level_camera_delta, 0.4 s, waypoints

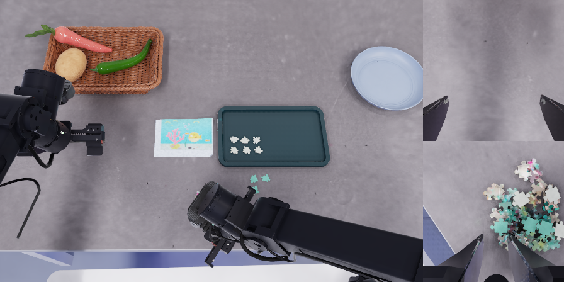R 30 812 172, -27 94 21, 54 -3 84, 23. L -275 709 308, 0 97 24, 100 0 2, 87. Camera 848, 1 91 41, 100 -1 0

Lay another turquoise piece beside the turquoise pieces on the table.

R493514507502501500501 L500500500500500500501
